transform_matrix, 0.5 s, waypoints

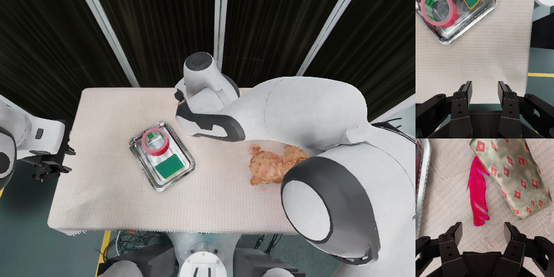R 571 20 66, -1 0 -100, 80 -60 0, 59. L 335 365 273, 0 1 -100, -100 -2 0, 38. Camera 188 -22 846, 36 2 -93, 4 -100 -1
right matrix: 0.601 0.799 -0.006 0.571 0.799 -0.601 -0.004 0.020 -0.006 -0.003 -1.000 0.066; gripper: 0.059
left matrix: 0.020 -1.000 -0.001 0.335 -1.000 -0.020 0.007 0.365 -0.007 0.001 -1.000 0.273; gripper: 0.038

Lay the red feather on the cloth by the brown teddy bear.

right matrix: 0.607 0.795 -0.001 0.571 0.795 -0.607 -0.007 0.026 -0.006 0.004 -1.000 0.034; gripper: 0.052
left matrix: 0.021 -1.000 -0.001 0.335 -1.000 -0.021 0.007 0.365 -0.007 0.000 -1.000 0.273
